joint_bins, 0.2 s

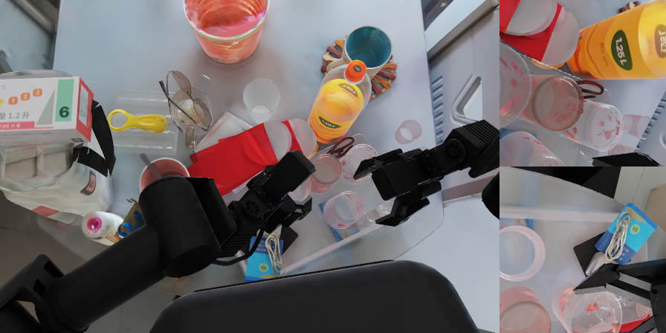R joints 8 -64 24 -123 5 16 67, 254 -210 131, -14 48 -86, 97 26 -1, 78. L joints -19 27 -61 -119 47 60 24, 297 -78 100, 36 -54 -76, -82 -57 1, 68. Camera 159 20 898, 23 -3 -97, -14 -99 0

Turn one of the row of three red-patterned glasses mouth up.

128 128 128 128 128 128 128 190 128 128 126 130 126 125 127 130
